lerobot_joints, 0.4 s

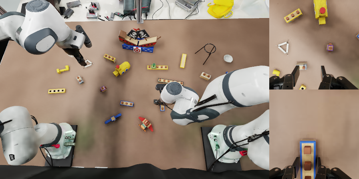R joints 55 15 5 -150 -5 165 63, 207 -157 16, 0 -1 -100, 0 -100 1, 38. L joints -62 -21 33 -137 14 119 19, 401 333 293, 0 0 -100, -83 -55 0, 49. Camera 10 0 946, 31 4 -95, 1 -100 -4
{"right_j1.pos": 55.1, "right_j2.pos": 15.4, "right_j3.pos": 4.7, "right_j4.pos": -150.0, "right_j5.pos": -5.4, "right_j6.pos": 165.3, "right_j7.pos": 63.0, "right_grip.pos": 44, "left_j1.pos": -62.2, "left_j2.pos": -21.0, "left_j3.pos": 33.3, "left_j4.pos": -137.2, "left_j5.pos": 13.6, "left_j6.pos": 119.1, "left_j7.pos": 19.0, "left_grip.pos": 55}

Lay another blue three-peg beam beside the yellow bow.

{"right_j1.pos": 55.1, "right_j2.pos": 14.9, "right_j3.pos": 4.9, "right_j4.pos": -150.3, "right_j5.pos": -5.2, "right_j6.pos": 165.0, "right_j7.pos": 63.0, "right_grip.pos": 0, "left_j1.pos": -62.2, "left_j2.pos": -21.0, "left_j3.pos": 33.3, "left_j4.pos": -137.2, "left_j5.pos": 13.6, "left_j6.pos": 119.1, "left_j7.pos": 19.0, "left_grip.pos": 55}
